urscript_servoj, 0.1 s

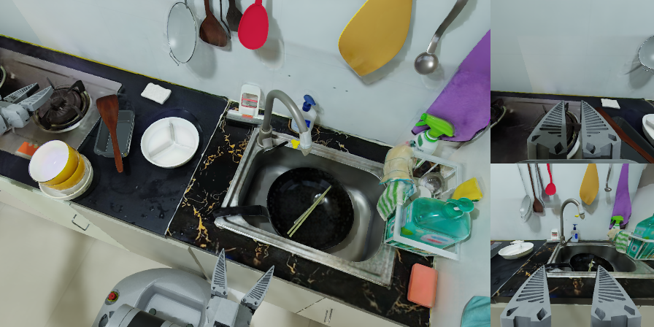R joints -127 3 8 -163 5 -16 6, 346 -250 302, 94 2 -34, 2 -100 -1, 119. L joints 55 30 -37 -125 -33 64 -9, 607 511 371, 93 9 -37, 9 -100 0, 39. Camera 184 -309 1157, 44 16 -88, 34 -94 -1
servoj([-2.2153, 0.0490, 0.1339, -2.8477, 0.0936, -0.2742, 0.1132]) # right
rq_move(2) # right
servoj([0.9652, 0.5229, -0.6387, -2.1779, -0.5790, 1.1102, -0.1639]) # left
rq_move(173) # left

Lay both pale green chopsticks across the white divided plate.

servoj([0.9867, 0.5800, -0.6477, -2.1346, -0.6425, 1.0739, -0.1538]) # left
rq_move(170) # left
